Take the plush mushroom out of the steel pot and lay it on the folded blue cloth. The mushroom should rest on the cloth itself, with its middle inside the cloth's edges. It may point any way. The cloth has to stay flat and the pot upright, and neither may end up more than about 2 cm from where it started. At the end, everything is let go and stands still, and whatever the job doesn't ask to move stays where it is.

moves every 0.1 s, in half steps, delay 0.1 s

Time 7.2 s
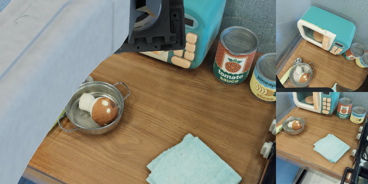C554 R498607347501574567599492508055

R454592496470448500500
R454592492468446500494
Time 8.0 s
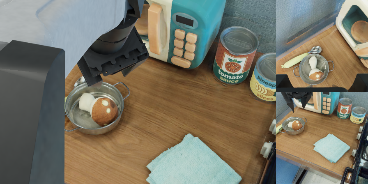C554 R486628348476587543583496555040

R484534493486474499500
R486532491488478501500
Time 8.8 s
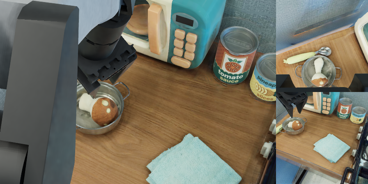C554 R483634348470590532570499571038

R489526489488488503500
R491522486490492502500
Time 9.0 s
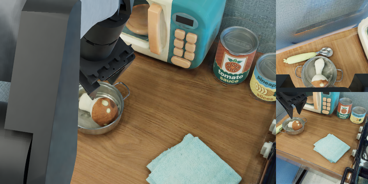C554 R482636349469590529568499573038

R493518486490494502500
R493518486490496502500
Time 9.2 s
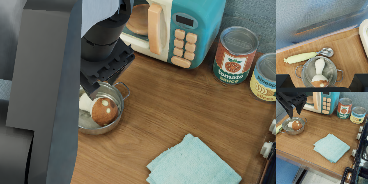C554 R482636348469590529567499574038

R493518486490496502500
R493518488490496502500
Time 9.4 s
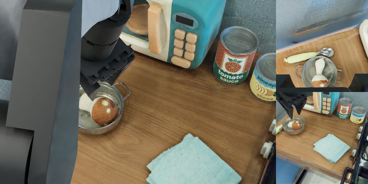C554 R482636348468591528567500575038

R494516490492498502500
R496512492494498502500
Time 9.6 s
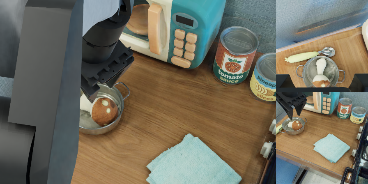C554 R482637348468591526566502575038

R498504496
hold
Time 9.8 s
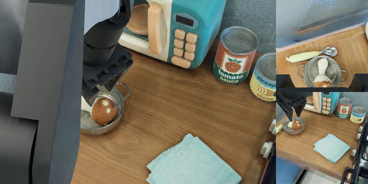C554 R482638347467591525566503575038

hold
hold
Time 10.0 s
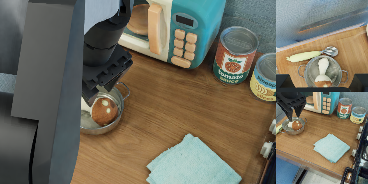C554 R481638347467591524565504576038

hold
R489514515500510500500
R475526529500520500500
R477526529500520498500
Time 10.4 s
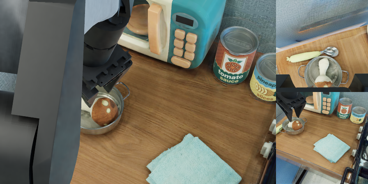C554 R480639347467591524566504575038

R485532529502524498500
R497532524504526496500
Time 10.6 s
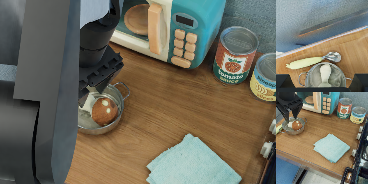C554 R477642349467591524568506573038

R501536522504526496500
R503536512502522496500
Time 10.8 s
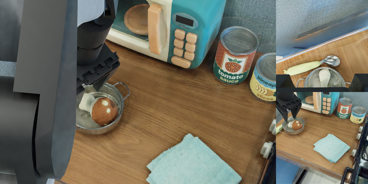C554 R476643352468591527571504570038

R504536502500518496500
R504532498500512496500
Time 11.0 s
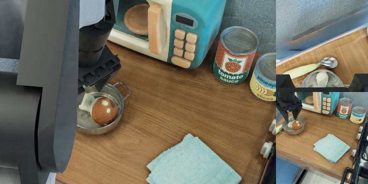C554 R476645353470591528574504567038

R504530498500510496500
R504530496500508498500
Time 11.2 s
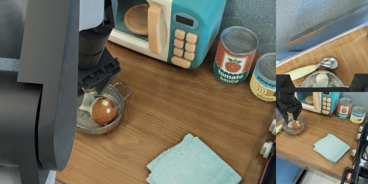C554 R476647353471591529576503565038

R504532494498506498500
R504530494498506498500
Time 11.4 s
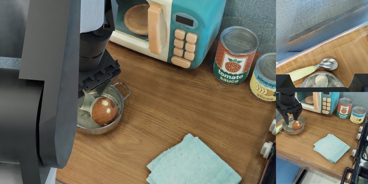C554 R476648353471591529576503565038

R504526494498506498500
R504520494500506498500
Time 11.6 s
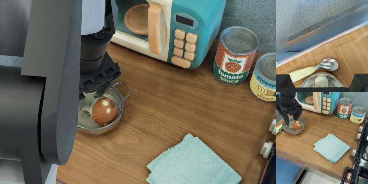C554 R476650353471591529576504565038

R504514492
R504512492
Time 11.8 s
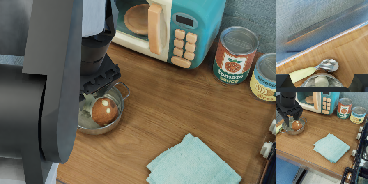C554 R476651353471591529576503565038

R504510492
R504510492
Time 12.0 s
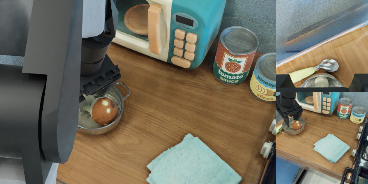C554 R476651353471591530576503565038

R504508494
R504502498
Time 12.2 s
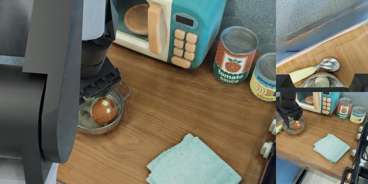C554 R476652353471591529577504564038

hold
hold
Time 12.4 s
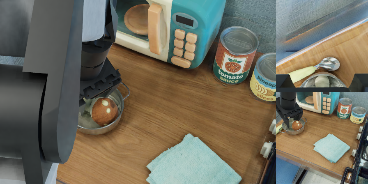C554 R476652353472591530577503563038

hold
hold
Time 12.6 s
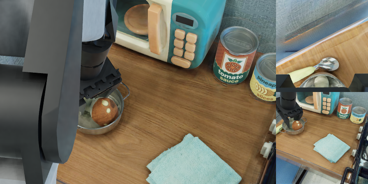C554 R477652353472591530578503563038

hold
R500498498500498500495
R500498498500498500495
R500498498500498500490
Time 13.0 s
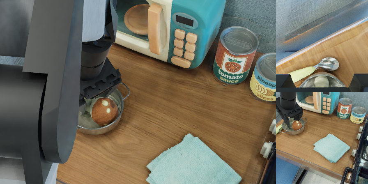C554 R477652353472591530578503563029

R500498500500498500490
R500498500500500500490
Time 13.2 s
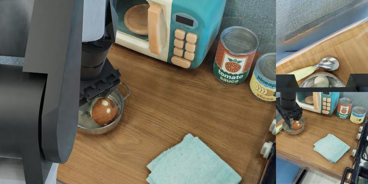C554 R477652353472591530578503563025

R500498500500500500491
R500498500500500500490
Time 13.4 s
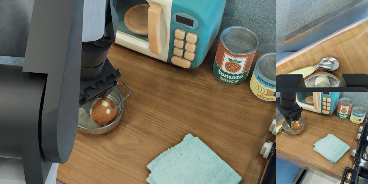C554 R477652353472591530578503563016

R500498500500500500492
R500498500500500500493
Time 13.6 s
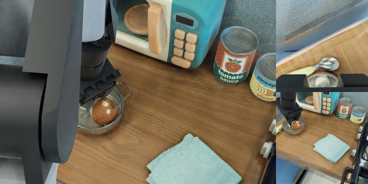C554 R477652353472591530578503563014

R500498500500500500495
R500498500500500500495
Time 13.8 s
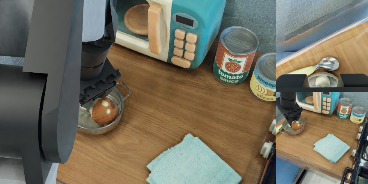C554 R477652353472591530578503563013

R500478500500500500505
R500458500
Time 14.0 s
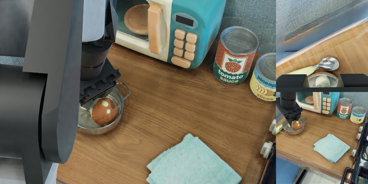C554 R477652352472591530578503563013

R500420502
R501386510
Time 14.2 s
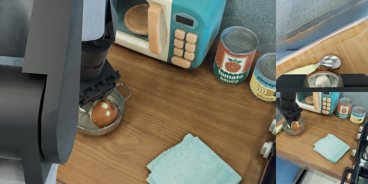C554 R476651351472592527578505563013

R501402514506500500500
R500436506
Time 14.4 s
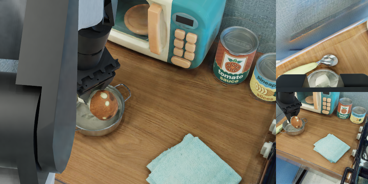C554 R477643353472592529578504563013

R500478494
R499498488494500500500
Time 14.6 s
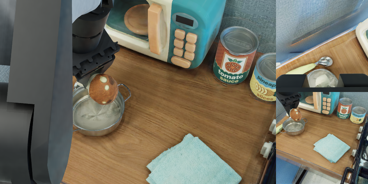C554 R477638354473591531578502563013

R500498496
R500496502
